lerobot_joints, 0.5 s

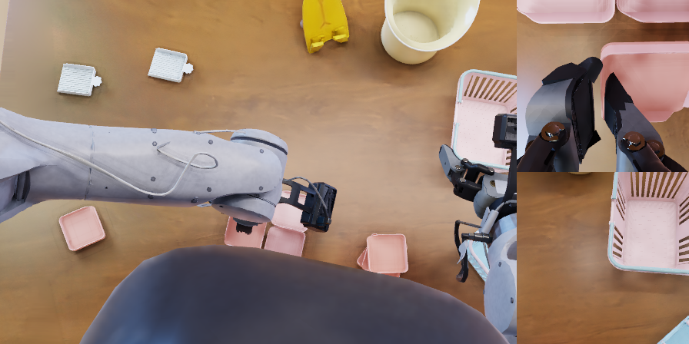R joints -89 -80 92 -127 -76 -2 65, 456 -232 226, 81 15 -57, 15 -99 -4, 121. L joints 15 -69 14 -89 30 -14 -66, 334 65 39, 0 1 -100, -100 -1 0, 1. Camera 171 13 1010, 23 6 -97, 24 -97 0
{"right_j1.pos": -88.6, "right_j2.pos": -80.3, "right_j3.pos": 92.3, "right_j4.pos": -127.3, "right_j5.pos": -75.6, "right_j6.pos": -2.1, "right_j7.pos": 64.8, "right_grip.pos": 100, "left_j1.pos": 15.3, "left_j2.pos": -69.2, "left_j3.pos": 13.6, "left_j4.pos": -88.6, "left_j5.pos": 30.1, "left_j6.pos": -14.3, "left_j7.pos": -66.2, "left_grip.pos": 1}

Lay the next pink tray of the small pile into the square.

{"right_j1.pos": -88.6, "right_j2.pos": -80.3, "right_j3.pos": 92.3, "right_j4.pos": -127.3, "right_j5.pos": -75.6, "right_j6.pos": -2.1, "right_j7.pos": 64.8, "right_grip.pos": 100, "left_j1.pos": 16.6, "left_j2.pos": -69.8, "left_j3.pos": 14.3, "left_j4.pos": -86.4, "left_j5.pos": 31.7, "left_j6.pos": -15.3, "left_j7.pos": -64.1, "left_grip.pos": 0}
